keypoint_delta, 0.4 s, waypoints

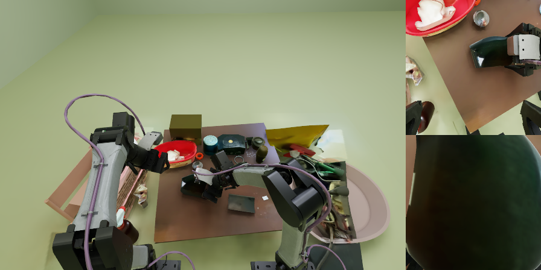R 5 783 431, -50 85 20, 28 -6 96, 85. L -174 562 405, 31 89 34, 92 -19 -35, 90. Camera 818, -1 72 70, 100 1 0

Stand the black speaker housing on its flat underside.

R524469479505504548476465516 L534543532536461429586498490
